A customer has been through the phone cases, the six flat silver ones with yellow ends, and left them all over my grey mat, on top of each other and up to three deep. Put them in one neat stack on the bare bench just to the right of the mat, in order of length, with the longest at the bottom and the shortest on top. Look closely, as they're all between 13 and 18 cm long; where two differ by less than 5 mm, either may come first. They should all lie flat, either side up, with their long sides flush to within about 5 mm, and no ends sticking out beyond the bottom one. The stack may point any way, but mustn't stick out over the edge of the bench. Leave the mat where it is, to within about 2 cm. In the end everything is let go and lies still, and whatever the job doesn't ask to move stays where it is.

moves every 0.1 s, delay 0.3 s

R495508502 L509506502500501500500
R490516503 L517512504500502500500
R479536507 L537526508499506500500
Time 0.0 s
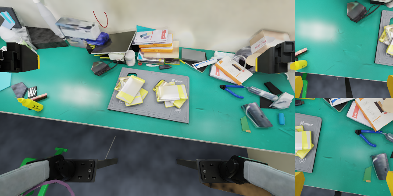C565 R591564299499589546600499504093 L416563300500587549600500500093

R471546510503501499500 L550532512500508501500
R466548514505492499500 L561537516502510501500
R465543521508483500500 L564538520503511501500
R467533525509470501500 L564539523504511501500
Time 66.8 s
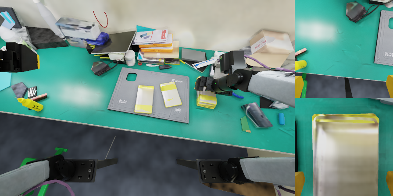C565 R579628319507592540599499485093 L416562300501587549600499499091

R500458506514500501500
R487457504512500501500
R474465499508500501500
R449481493502499501500
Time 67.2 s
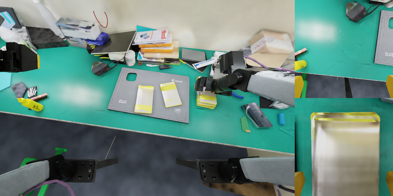C565 R579625320507590543599499485093 L416562300501587549600499499091

R432489487499499501500
R423493485498501500500
R423498485497503500500
R426505485495505499500
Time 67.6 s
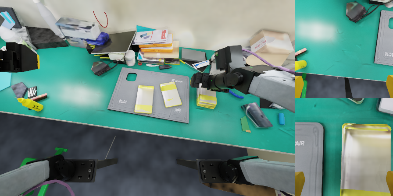C565 R564618319504587549600501491093 L416562300501587549600499499091

R428508483495506499500
R428507484495505499500
R428505484496505499500
R432511486496505498500
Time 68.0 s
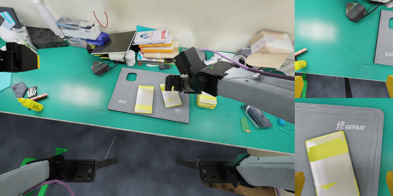C565 R533618315500589546600502496093 L416562300501587549600499499091

R437517486497505498500
R460528488497505497500
R481534492498505497500
R500529496498505495500
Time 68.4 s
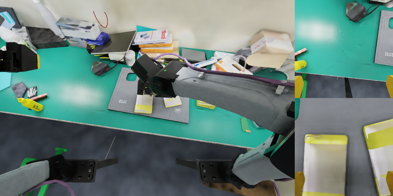C565 R505620311497590544600504497093 L416562300501587549600499499091

R506521500499504495500
R506512503500503497500
R506507503500503498500
R505505503501502498500
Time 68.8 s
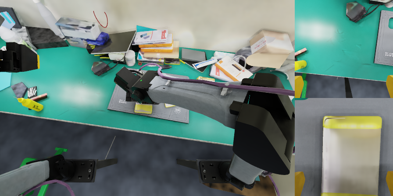C565 R499629307501591541600501495093 L416562300501587549600499499091

R505505503
R505505503
R505505503
R505505502
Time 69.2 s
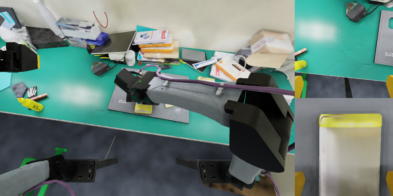C565 R499630308501591541600501494093 L416562300501587549600499499091

R504504501
R503502501
R502502500
R502502499
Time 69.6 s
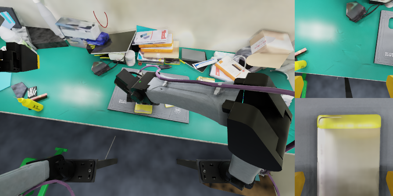C565 R499630308503591542600500494093 L416562300501587549600499499091

R501502499
R501502499
R501502499
R501501499
R501501499
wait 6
R501503499499500499500
R502507499
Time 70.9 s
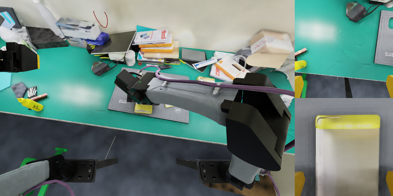C565 R500631308503591542600500493093 L416562300501587549600499499091

R502510498498500498500
R502511498498500498500
R501509499
R500506499499500499500
R500502500
hold
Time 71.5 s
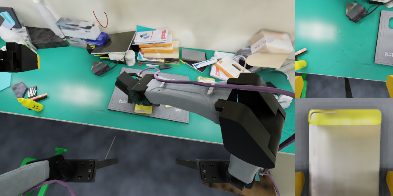C565 R501634307506592540600497493093 L416562300501587549600499499092

hold
hold
hold
hold
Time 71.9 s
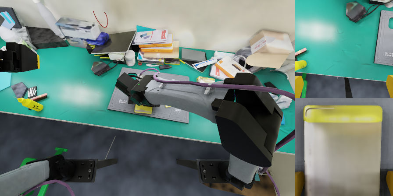C565 R501635307506592540600496493093 L416562300501587549600499499092

hold
R499499501500500500479
R499499500500500500479
R499499500499500500489
R499499500499500500489
R499499500500500500489
R496489502501500503490
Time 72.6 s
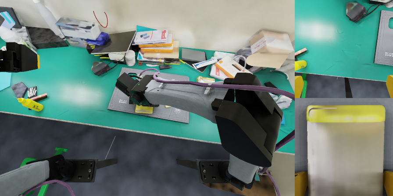C565 R501635307506592540600496493084 L416562300501587549600499499092

R494479504503500505490
R493465505505500508490
R491451506507500511490
R505445508507500510490
R519441510506501509490
R547451511504501506490
R573468508
R587482505499499499490
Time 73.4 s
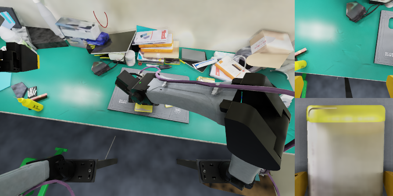C565 R503625310501590544600503491084 L416562300501587549600499499092

R583484507500498500490
R575481510502496502490
R573481511503495503490
R573481513505494503490
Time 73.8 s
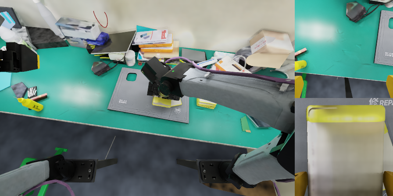C565 R530623312509591540599498484084 L416562300501587549600499499092

R572482516507493503490
R567483517509492502490
R562484519511490502490
R545489516512489502490
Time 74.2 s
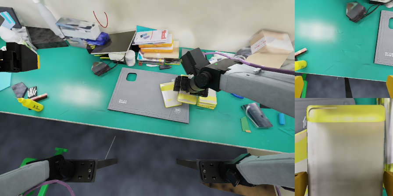C565 R558621315511592537598497479084 L416562300501587549600499499092

R531494514512489502490
R510497511509489502490
R498498510507490502490
R492498508505492502490
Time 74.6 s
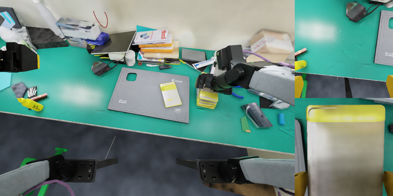C565 R581623318513591539597496477084 L416562300501587549600499499092

R494503503502494502490
R494506499500495502490
R494507497499495502490
R494504498500495503490
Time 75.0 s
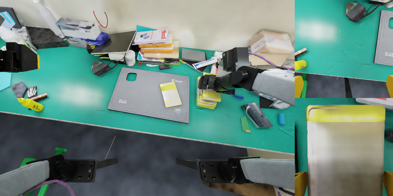C565 R581624319511591540598496482084 L416562300501587549600499499092

R494502499501495503490
R494501499501496503490
R495500499501496502490
R495500499502496502490
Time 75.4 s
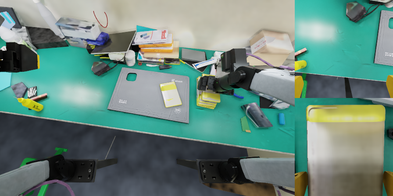C565 R581625319510591539598496483084 L416562300501587549600499499092

R495500499502496502490
R496499500502497502490
R497495503503498502490
R498493505504499501490
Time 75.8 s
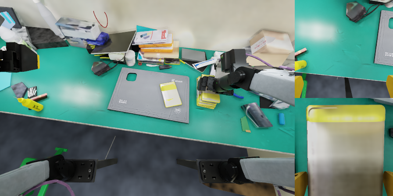C565 R580627317509592538599497485084 L416562300501587549600499499092

R499493504503499501490
R500494503
R501495501
R501495501
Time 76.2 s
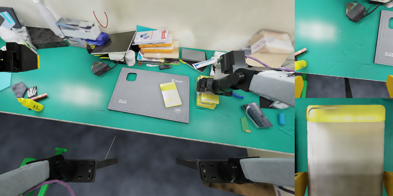C565 R579627318507592539599498486084 L416562300501587549600499499092

R501496501
R501498500
hold
hold
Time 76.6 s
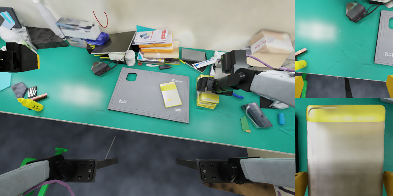C565 R579626318507591540599499487084 L416562300501587549600499499092

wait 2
R500502500
R500504499499500500490
R500506499498500500490
R500508498
R500509498497500500490
R500510498497500500490
R500509498497500500514
R500509498497500500510
R500509498497500500508
R500510498497500500500
